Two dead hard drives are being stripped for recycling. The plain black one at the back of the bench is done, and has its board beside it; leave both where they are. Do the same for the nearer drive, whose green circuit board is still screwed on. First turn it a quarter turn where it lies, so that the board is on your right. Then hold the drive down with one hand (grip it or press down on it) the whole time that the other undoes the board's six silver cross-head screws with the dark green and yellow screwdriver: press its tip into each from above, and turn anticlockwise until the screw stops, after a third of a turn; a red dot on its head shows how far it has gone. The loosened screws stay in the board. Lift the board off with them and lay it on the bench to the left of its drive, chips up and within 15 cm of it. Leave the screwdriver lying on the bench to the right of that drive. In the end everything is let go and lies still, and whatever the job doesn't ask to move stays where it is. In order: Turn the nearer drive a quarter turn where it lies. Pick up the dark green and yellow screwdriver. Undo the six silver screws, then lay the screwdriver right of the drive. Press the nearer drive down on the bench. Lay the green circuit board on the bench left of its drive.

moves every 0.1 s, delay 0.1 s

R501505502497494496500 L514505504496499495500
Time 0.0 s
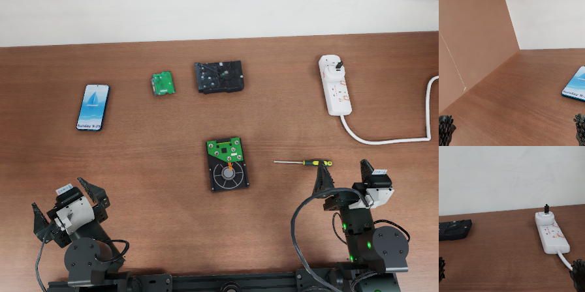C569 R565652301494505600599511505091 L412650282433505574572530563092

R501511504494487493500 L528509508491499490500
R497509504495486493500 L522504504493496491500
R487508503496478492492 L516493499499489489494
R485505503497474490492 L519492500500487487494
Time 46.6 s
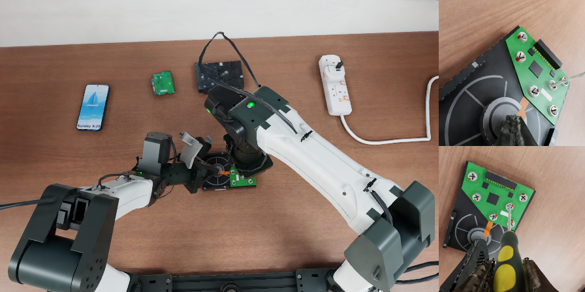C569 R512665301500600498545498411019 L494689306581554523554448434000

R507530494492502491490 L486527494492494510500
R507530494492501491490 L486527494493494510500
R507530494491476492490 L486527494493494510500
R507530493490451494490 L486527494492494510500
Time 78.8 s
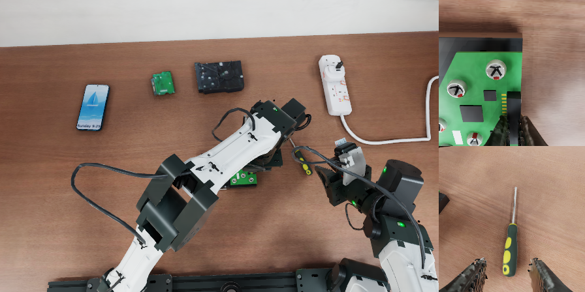C569 R560672306464560571590502544031 L520687307497600495600504506009

R500488506503498500500 L503481503504500497492
R500489506503498500500 L503481503504500497492
R500488506503498500500 L502481503504500497492
R500492504 L502482502503500497492
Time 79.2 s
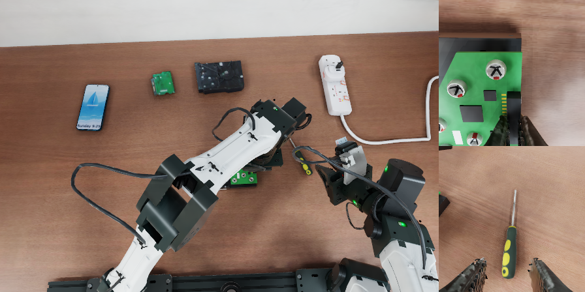C569 R560671307463559572589501545031 L520687307497600496600503506009

R500496502 L502484502503500497492
L502488502502500498492
L501495501
hold
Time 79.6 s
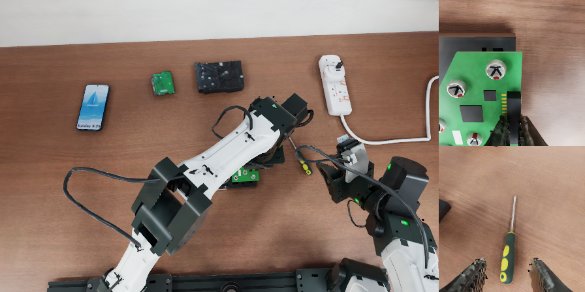C569 R560669307462558572589501546031 L520682308500600498600500506009

L499502499
L499502499
L499502499
L499502499
L499502499
L499502499
L499502499
L499502499
L499502499
hold
L499502499
hold
L499502499
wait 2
L484499498
L470496497
L461490498
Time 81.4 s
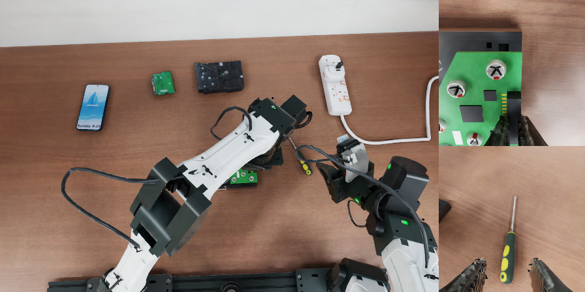C569 R560669307462558572589501546031 L518683306498600496600503506009

L472486506503501497492
L471487506503502497492
L467491503502503498492
L459492500501503499492
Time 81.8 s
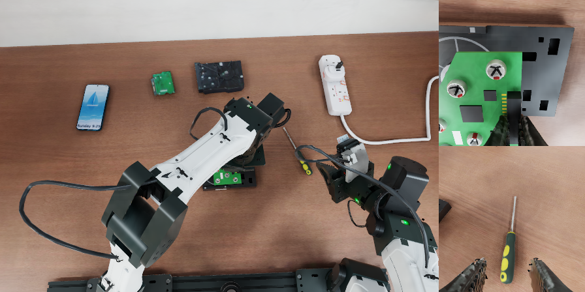C569 R560669307462558572589501546031 L507680305498600497600502508009

L457492503502503499492
L458493503503504499492
L462496502502504499492
L461499502502504499492
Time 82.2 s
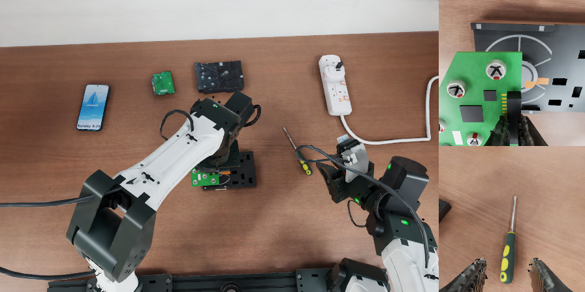C569 R560669307462558572589501546031 L493678304499600496600502509009

L459501502502504500492
L468501502502504500492
L473503503502505500492
L475507504502505500492
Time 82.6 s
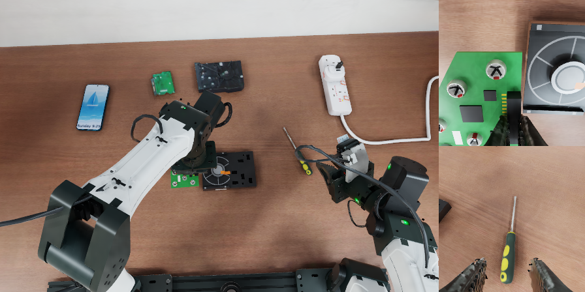C569 R560669307462558572589501546031 L481678303499600496600501509009

L479513503502504500492
L486517503502503500492
L494520503501503500492
L497520503
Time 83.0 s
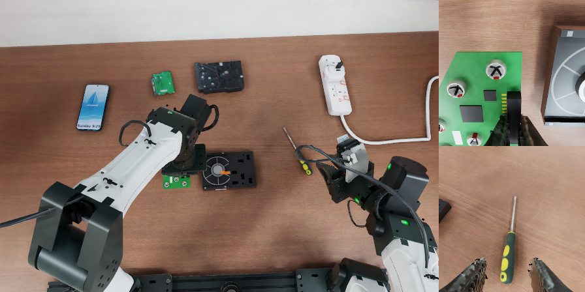C569 R560669307462558572589501546031 L476683303500600497600500507009

L497519503
L496520501
L496520501
L496520501498502502492
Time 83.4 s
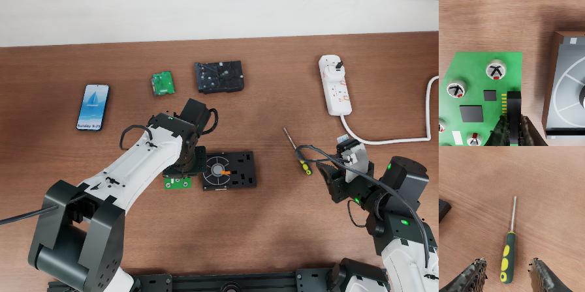C569 R560669307462558572589501546031 L476686304501600500600499507009

L496520500498502502492
L496517500498502502492
L496517500498501502492
L496518501498501502492
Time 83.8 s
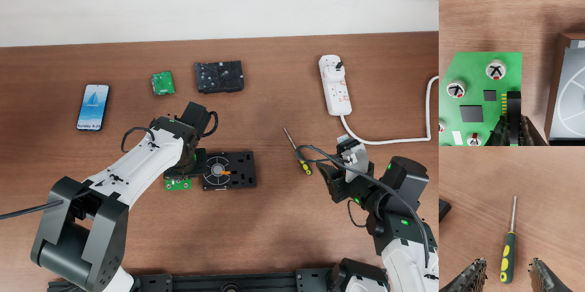C569 R560669307462558572589501546031 L476689304502600500600498507009

L496518500498501502492
L496516499497501502492
L496513500498501502492
L496511501498501502492
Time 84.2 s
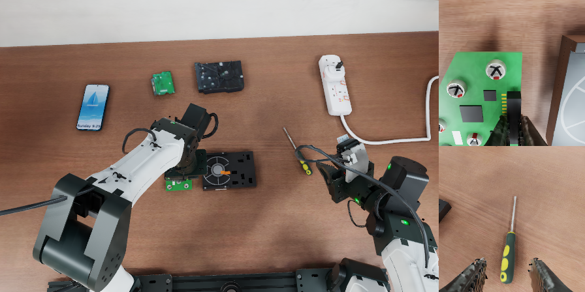C569 R560669307462558572589501546031 L476691304502600500600498507009

L496511501498501502492
L496511500498501502492
L496511500498501502492
L496508501
L496504501
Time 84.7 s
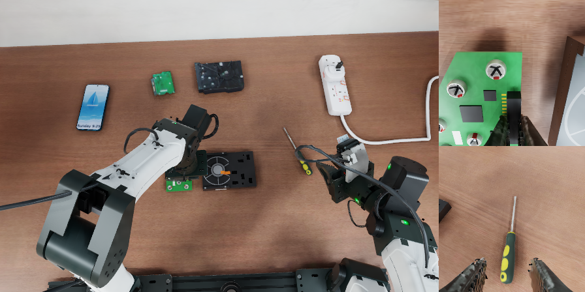C569 R560669307462558572589501546031 L476693304501600498600499506009

L497502501
L499501501
hold
hold
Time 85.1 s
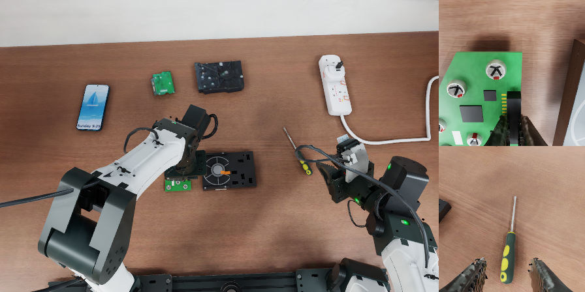C569 R560669307462558572589501546031 L475693304500600498600500506009

L500500500500500500516
L500500500500500500516
L500500500500500500512
hold
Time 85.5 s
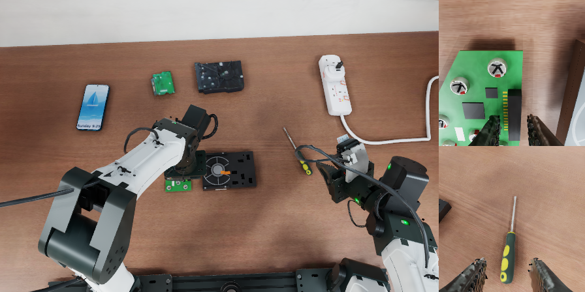C569 R560669307462558572589501546031 L475694304500600498600500506023

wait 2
L500491500
L500482500
L501468502
L503455508503500498500
L503442513507500497500
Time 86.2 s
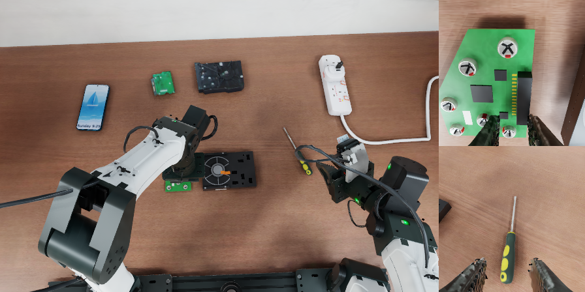C569 R560669307462558572589501546031 L474691301497600492600503505023

L501434513508500496500
L497429512508500496500
L494429512508500497500
L497449510507501497500
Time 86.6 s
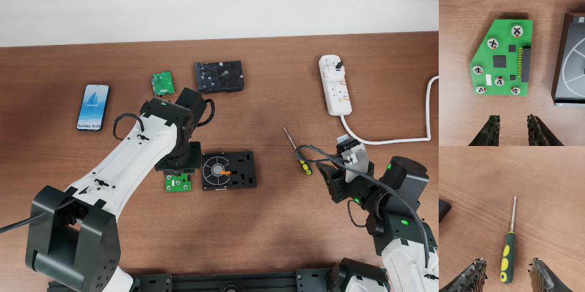C569 R560669307462558572589501546031 L472674302497600492600503506023

L500468509507501497500
L501482505505501497500
L501484503504500498500
L502484503504500498500
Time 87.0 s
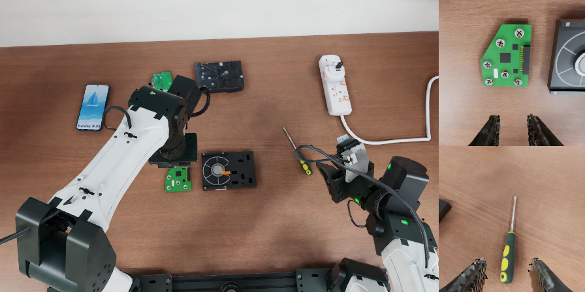C569 R560669307462558572589501546031 L471668304498600495600502505023

L502485503504500498500
L502486504505500498500
L502490502503500498500
L501494501
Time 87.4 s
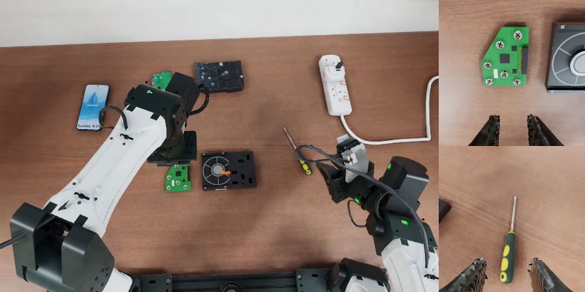C569 R560669307462558572589501546031 L471665304499600498600501505023

hold
hold
hold
hold
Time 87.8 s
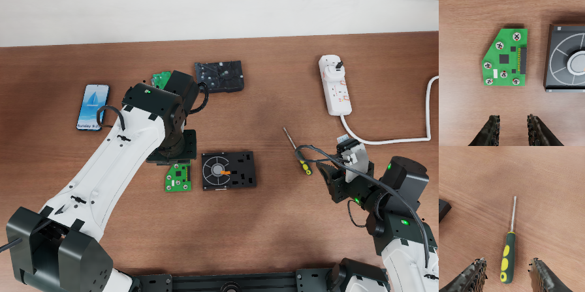C569 R560669307462558572589501546031 L471664305499600499600501505023

hold
hold
hold
hold
